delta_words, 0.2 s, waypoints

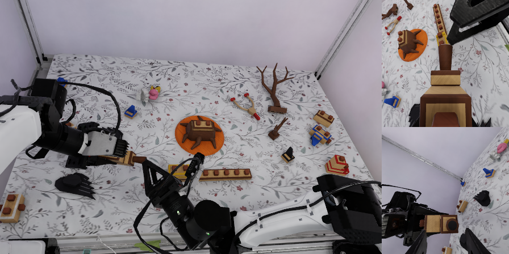R -9 541 312, -60 -6 79, 33 89 32, 49. L -102 557 345, 69 69 19, -10 36 -93, 31. Camera 699, 12 77 63, 99 -15 0

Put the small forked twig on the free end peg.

R right 9 up 8 away 40 tipnear 4 cw 5 tipright 6 open 1 L right 2 near 2 tipaway 0 close 13
